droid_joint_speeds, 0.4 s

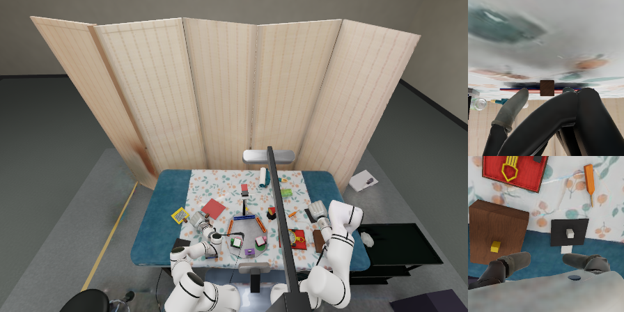R joints 71 -62 -40 -120 -29 89 -36, 396 -398 186, 13 -27 -95, 98 19 8, 40, tips 1 92 120, -11 129 145, -15 84 77, -31 79 71, -50 84 67. L joints -40 -115 -43 -69 16 80 42, 480 270 21, 68 -49 -55, 58 81 0, 39, tips 28 92 126, 49 124 141, 39 79 81, 55 75 68, 71 79 61. Camera -112 74 1216, 70 -1 -72, -2 -100 -1

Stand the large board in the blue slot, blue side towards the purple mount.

[0.00, 0.00, 0.00, 0.00, 0.00, 0.00, 0.00, 0.55, 0.000, 0.000, 0.000, 0.000, 0.000, 0.000, 0.000, 0.000, 0.000, 0.000, 0.000, 0.000, 0.000, 0.000, 0.000, -0.16, -0.01, 0.09, 0.19, -0.13, -0.05, -0.13, 0.64, 0.000, 0.000, 0.000, 0.000, 0.000, 0.000, 0.000, 0.000, 0.000, 0.000, 0.000, 0.000, 0.000, 0.000, 0.000]
